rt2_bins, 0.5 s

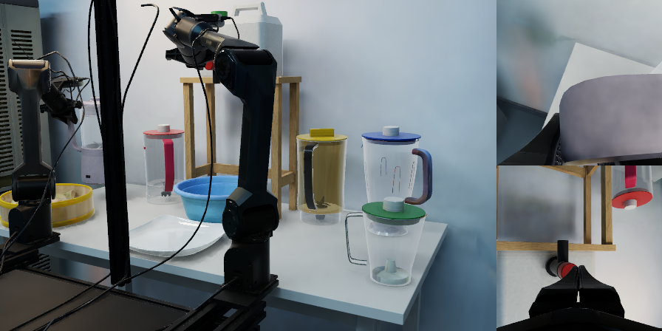R 307 9 436, 87 35 -34, -37 93 0, 0. L 382 567 266, 72 14 -68, 27 -96 9, 17. Camera -817 -725 421, 87 46 -18, 47 -88 -1

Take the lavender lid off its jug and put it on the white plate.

0 128 128 128 128 128 128 255 115 88 155 127 126 125 255
